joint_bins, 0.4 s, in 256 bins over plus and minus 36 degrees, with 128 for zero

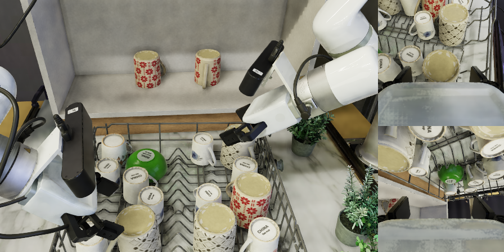R joints 23 -18 -28 -76 39 115, -70 -97 185, 39 65 -65, -86 52 0, 88. L joints -42 -7 -34 78 35 -117, -239 136 139, 12 -70 -71, -98 -17 0, 89. Camera -619 48 601, 80 -8 -59, -9 -100 1

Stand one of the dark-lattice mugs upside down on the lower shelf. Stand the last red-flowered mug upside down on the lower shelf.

159 124 148 105 97 134 255 128 128 128 128 128 128 255
